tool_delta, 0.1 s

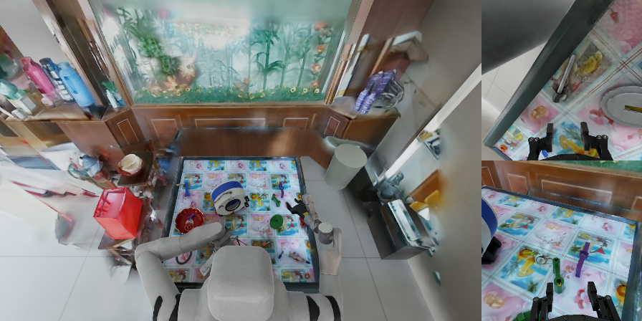R 293 1078 587, -39 40 83, 90 -2 43, 46. L -1 1142 293, 30 94 -18, -59 33 74, 37. Camera 1237, 1 77 64, 100 -1 0

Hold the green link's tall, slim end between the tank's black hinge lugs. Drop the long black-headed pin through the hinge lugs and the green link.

R476495537507495498499 L499488517486507519499
